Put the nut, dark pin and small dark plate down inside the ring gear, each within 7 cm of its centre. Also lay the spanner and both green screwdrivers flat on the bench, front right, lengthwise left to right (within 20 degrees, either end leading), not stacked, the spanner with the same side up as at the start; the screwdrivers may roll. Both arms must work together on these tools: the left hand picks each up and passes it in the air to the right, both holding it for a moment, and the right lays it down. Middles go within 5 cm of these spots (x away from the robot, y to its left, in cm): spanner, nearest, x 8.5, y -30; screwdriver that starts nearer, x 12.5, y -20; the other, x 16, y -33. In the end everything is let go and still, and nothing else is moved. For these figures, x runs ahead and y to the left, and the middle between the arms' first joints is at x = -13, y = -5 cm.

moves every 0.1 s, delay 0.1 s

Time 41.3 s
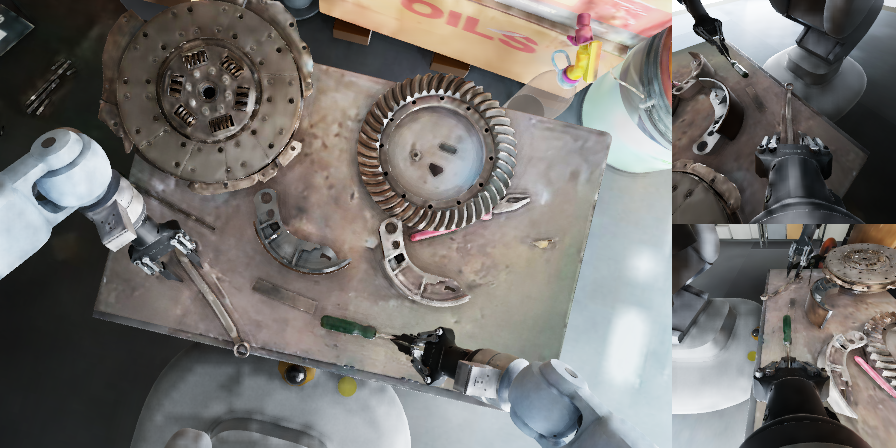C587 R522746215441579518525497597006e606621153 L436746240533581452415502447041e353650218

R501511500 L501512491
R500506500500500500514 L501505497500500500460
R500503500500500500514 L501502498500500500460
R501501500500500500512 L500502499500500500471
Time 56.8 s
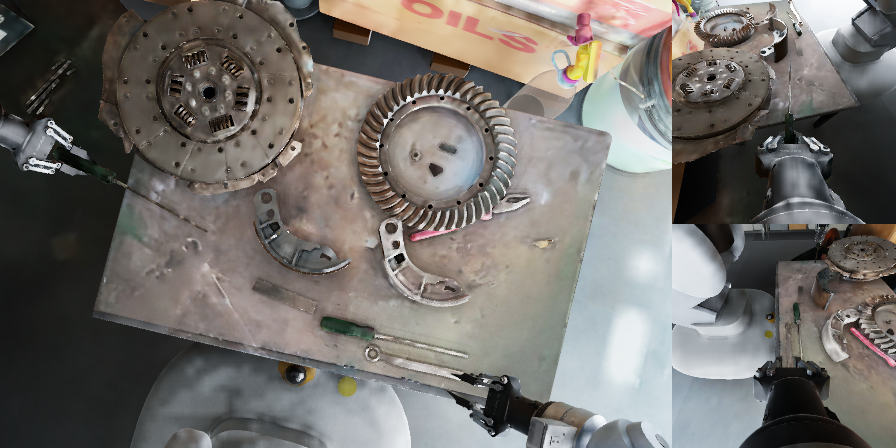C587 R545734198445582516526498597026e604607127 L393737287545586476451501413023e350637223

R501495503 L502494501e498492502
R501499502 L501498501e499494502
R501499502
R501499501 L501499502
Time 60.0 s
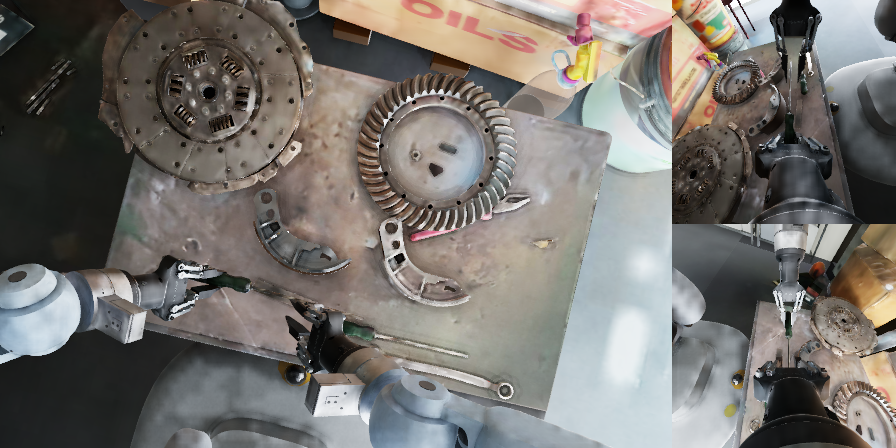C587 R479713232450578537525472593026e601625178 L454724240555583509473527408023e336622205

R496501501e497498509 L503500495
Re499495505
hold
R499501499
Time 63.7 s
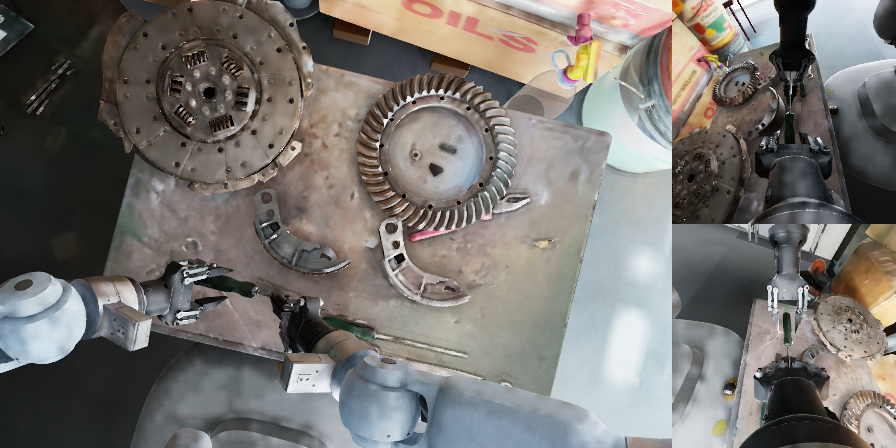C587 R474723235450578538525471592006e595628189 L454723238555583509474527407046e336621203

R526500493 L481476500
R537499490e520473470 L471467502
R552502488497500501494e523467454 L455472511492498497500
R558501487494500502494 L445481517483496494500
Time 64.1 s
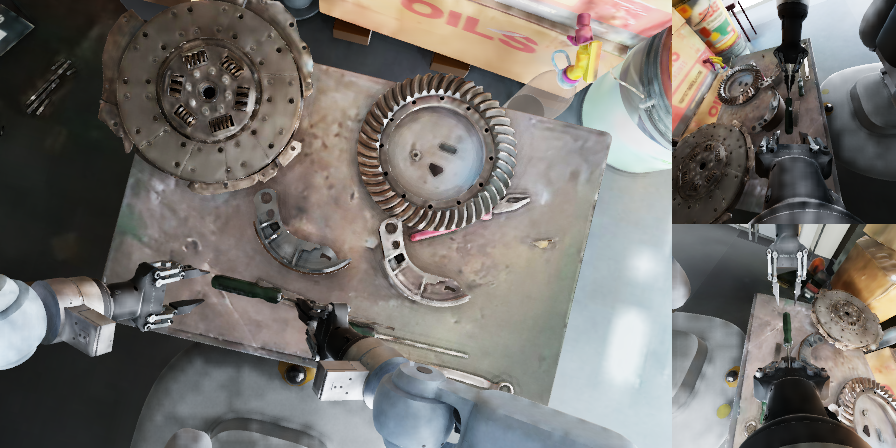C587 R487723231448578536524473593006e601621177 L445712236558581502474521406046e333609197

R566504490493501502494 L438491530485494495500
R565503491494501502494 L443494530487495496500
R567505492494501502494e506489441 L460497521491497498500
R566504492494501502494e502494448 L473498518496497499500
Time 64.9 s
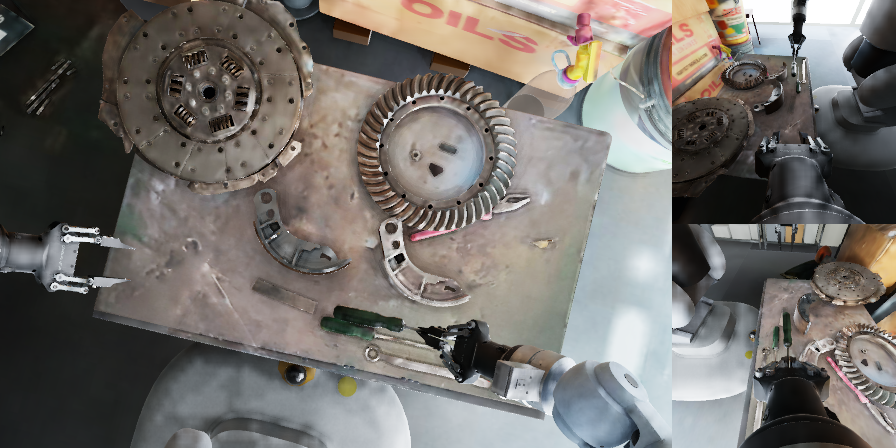C587 R537727221442579520524493597006e607610143 L421708246564576489481502402046e332600193

R546534494496502501494
R530541495
R513532495e500514513
R508522497e500513507
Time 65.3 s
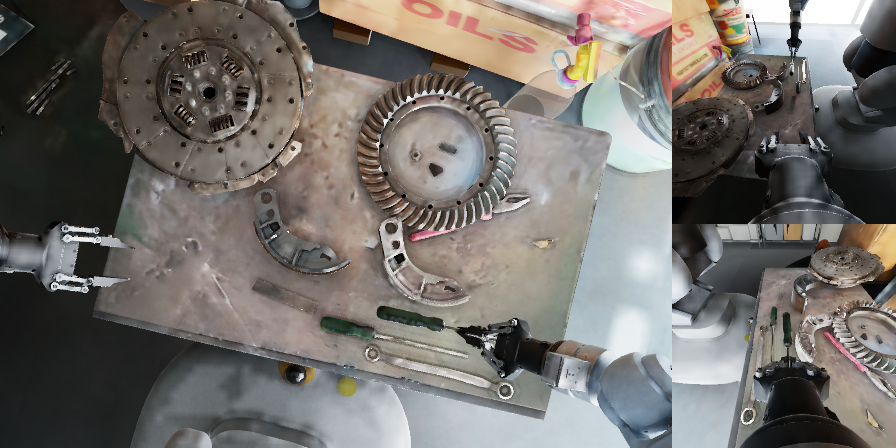C587 R550740219441579518526497597006e607612146 L421708246564576489481502402046e332600193

R502509501
R500503502
R499499503
R499499503
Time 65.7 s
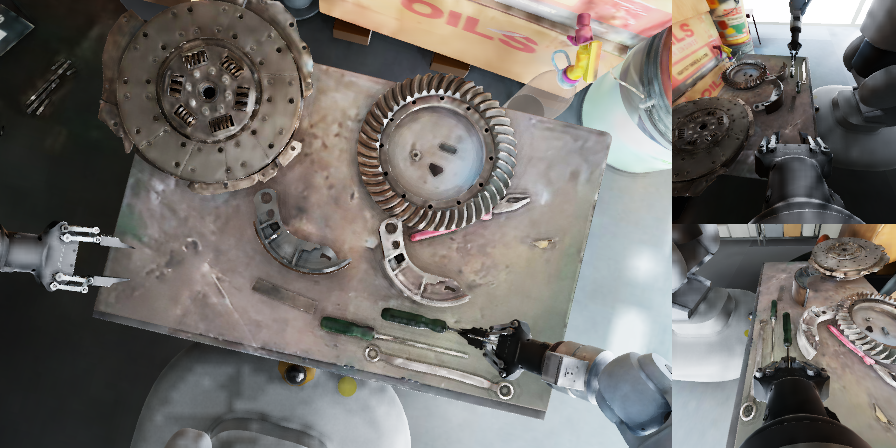C587 R551742218441579518526498596006e607614147 L421708246564576489481502402046e332600193

hold
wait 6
R500504500
R500509500
R500512499
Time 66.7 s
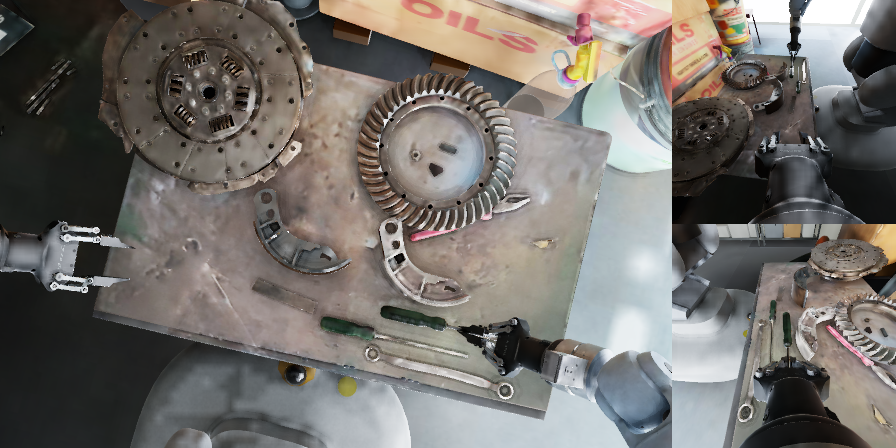C587 R551743220441579519526497596006e607615149 L421708246564576489481502402046e332600193

R500514497
R500512497
R501510497
R501506498499500500514
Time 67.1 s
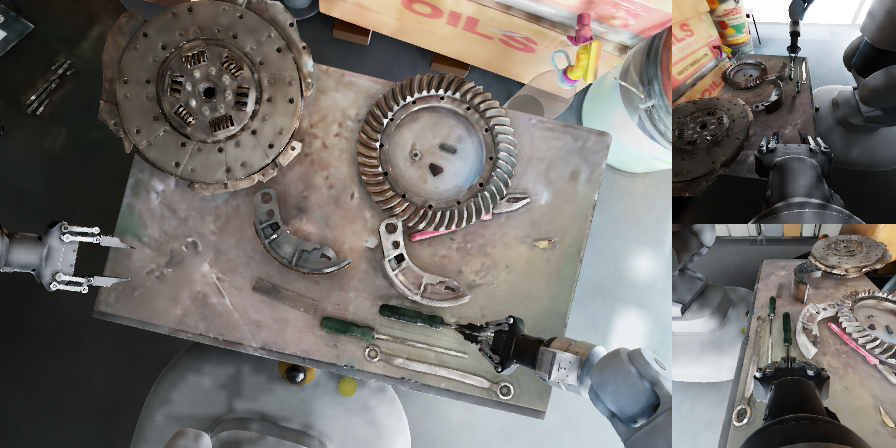C587 R551748220441579519526497596006e607617151 L421708246564576489481502402046e332600193

R501504497499500500514
R500502497499499500512
R500502496
R500501497
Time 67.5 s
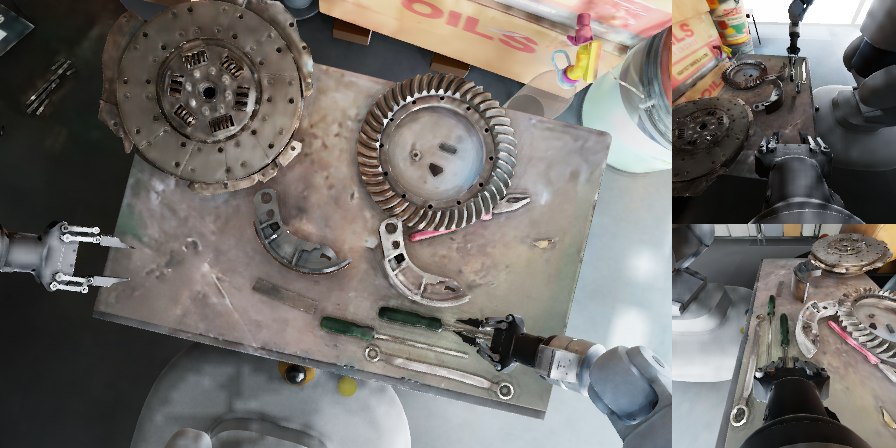C587 R551748220441579518526497597018e607617152 L421708246564576489481502402046e332600193

R501501497
R501501497
R501501497
R501501497
R501501497
R501501498
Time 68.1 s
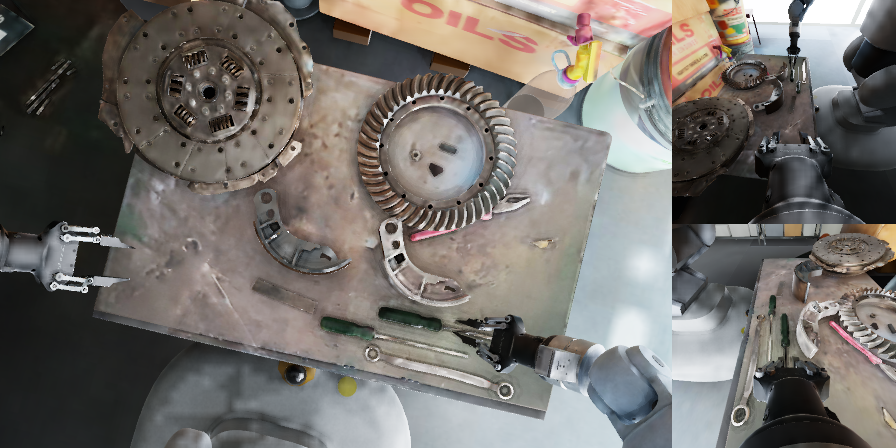C587 R551748219441579518525498597018e607617152 L421708246564576489481502402046e332600193

hold
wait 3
R500495500
R500489500
R501475500
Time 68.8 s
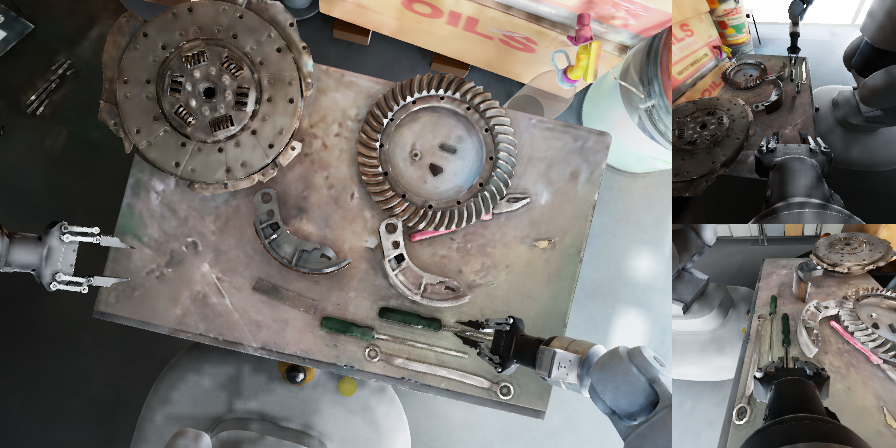C587 R551747218441579517525498597018e607616150 L421708246564576489481502402046e332600193

R501464501
R513454501
R523449498
R537453496
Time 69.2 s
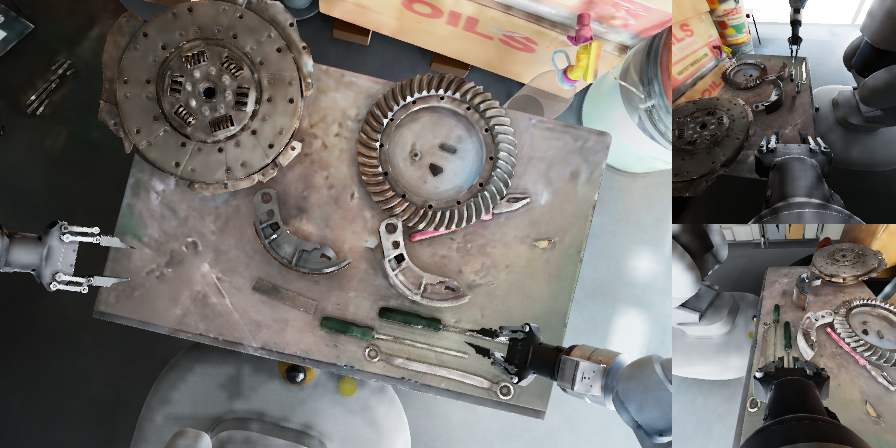C587 R557731216441579516525499597018e606611139 L421708246564576489481502402046e332600193

R541458495
R540467495
R535472497
R523480498
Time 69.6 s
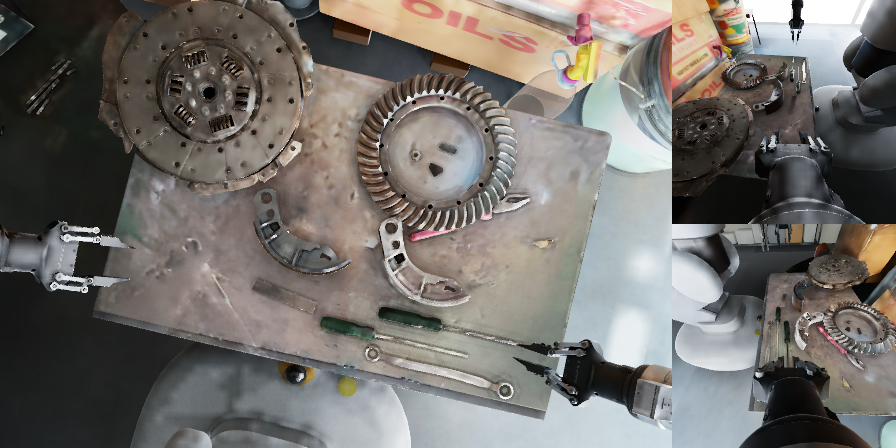C587 R571717213441579516525499597018e604607128 L421708246564576489481502402046e332600193

R516487500
R507493501
R503497502
R500498502
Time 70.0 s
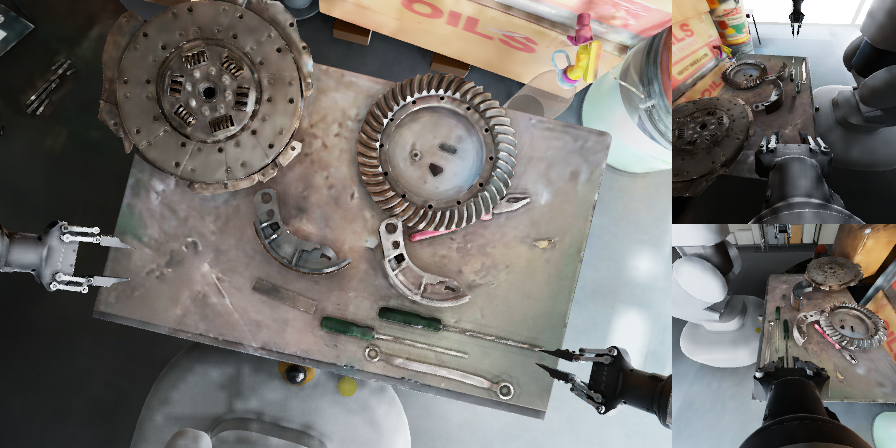C587 R575714212441579517525498597018e603607125 L421708246564576489481502402046e332600193

R500498502
R500499502
R500499502
R500499502
R500499502
R500499502
R501499501
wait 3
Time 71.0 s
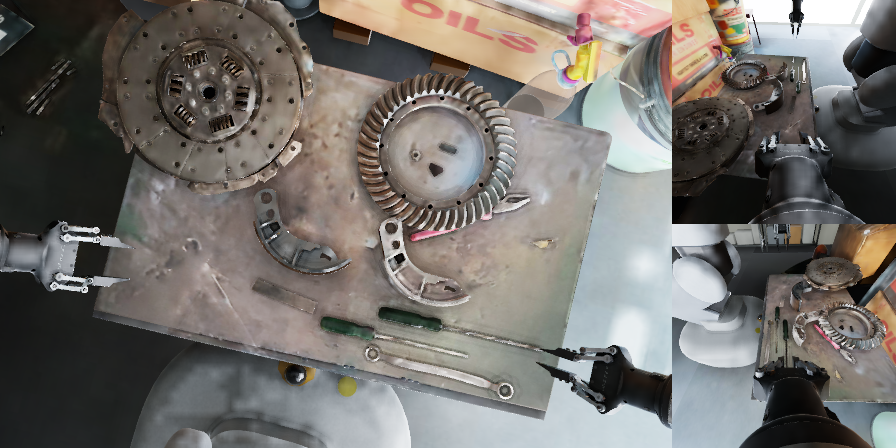C587 R575714213441579517525498597018e603607125 L421708246564576489481502402046e332600193

hold
hold
hold
hold
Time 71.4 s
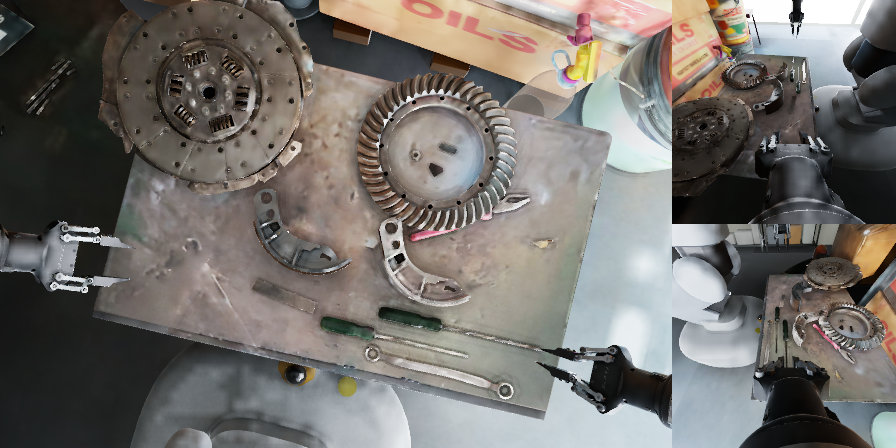C587 R575714213441579517525498597018e603607125 L421708246564576489481502402046e332600193

hold
hold
hold
hold
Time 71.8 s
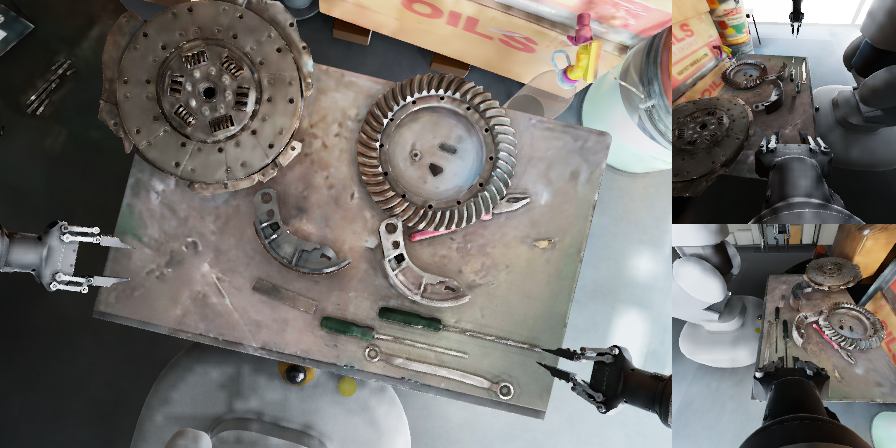C587 R575714213441579517525498597018e603607125 L421708246564576489481502402046e332600193

hold
hold
hold
hold
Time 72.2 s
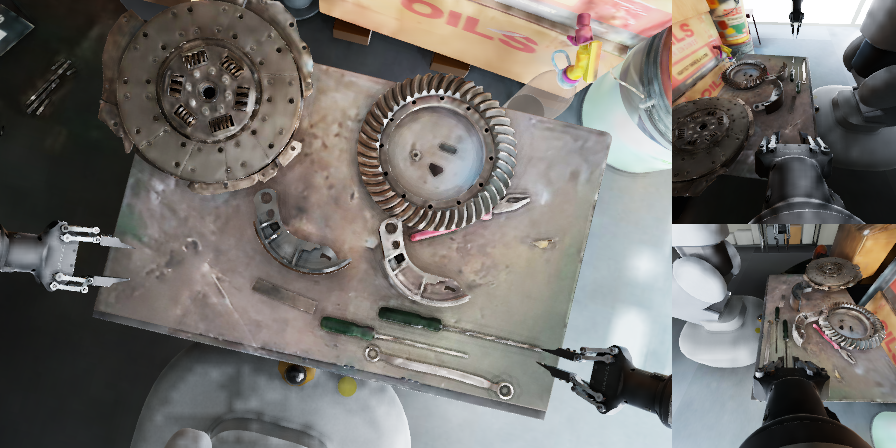C587 R575714213441579517525498597018e603607125 L421708246564576489481502402046e332600193

done
